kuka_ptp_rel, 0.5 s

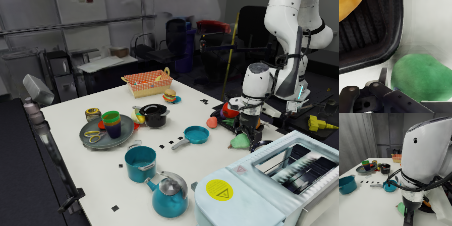R joints 5 31 6 -126 -8 157 33, 531 113 13, -1 0 -100, 27 96 -1, 88. Camera 1254 546 622, -52 -69 -50, -80 60 -1

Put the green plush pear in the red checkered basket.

PTP_REL {A1 0.26, A2 -0.17, A3 -0.24, A4 -0.14, A5 0.33, A6 0.00, A7 -0.25}
